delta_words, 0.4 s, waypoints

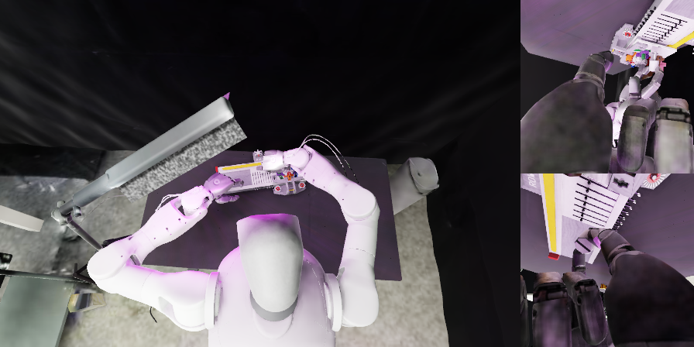R 16 1169 537, -24 94 24, 93 29 -21, 18, tips -42 -82 196, -42 -109 197, -26 -79 97, -5 -80 91, 14 -85 82. L -98 1108 408, 45 88 11, 31 -27 91, 36, tips -45 79 194, -44 126 194, -22 83 95, -3 85 90, 15 90 78. Camera 1301, -1 91 40, 100 1 0

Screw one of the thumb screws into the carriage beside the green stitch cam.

R right 22 down 12 near 3 tipaway 10 ccw 7 tipright 9 close 18r500500500 L right 0 tipaway 0 open 2t500500500i500500500m500500500
